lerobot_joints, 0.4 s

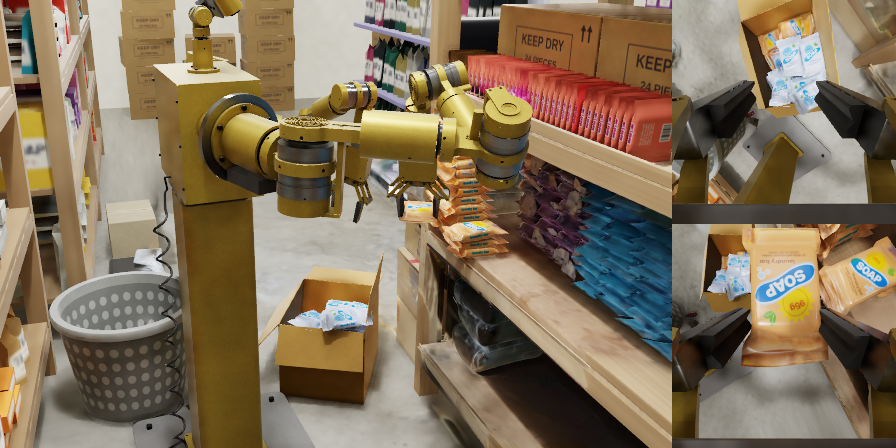R joints -3 45 28 -115 86 89 25, 393 -184 129, 26 42 -87, 85 -53 0, 68. L joints 15 97 -28 -69 -65 128 -127, 371 207 4, -6 27 -96, 67 -71 -24, 62. Camera -385 -1592 687, 35 87 -34, 93 -38 0
{"right_j1.pos": -3.3, "right_j2.pos": 44.6, "right_j3.pos": 28.3, "right_j4.pos": -114.9, "right_j5.pos": 85.7, "right_j6.pos": 88.8, "right_j7.pos": 25.2, "right_grip.pos": 74, "left_j1.pos": 15.2, "left_j2.pos": 97.4, "left_j3.pos": -28.2, "left_j4.pos": -69.4, "left_j5.pos": -65.4, "left_j6.pos": 128.3, "left_j7.pos": -126.6, "left_grip.pos": 68}

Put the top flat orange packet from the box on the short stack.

{"right_j1.pos": 1.8, "right_j2.pos": 37.9, "right_j3.pos": 30.1, "right_j4.pos": -115.2, "right_j5.pos": 93.5, "right_j6.pos": 91.9, "right_j7.pos": 21.6, "right_grip.pos": 29, "left_j1.pos": 15.4, "left_j2.pos": 97.5, "left_j3.pos": -28.1, "left_j4.pos": -69.2, "left_j5.pos": -65.5, "left_j6.pos": 128.0, "left_j7.pos": -126.0, "left_grip.pos": 70}
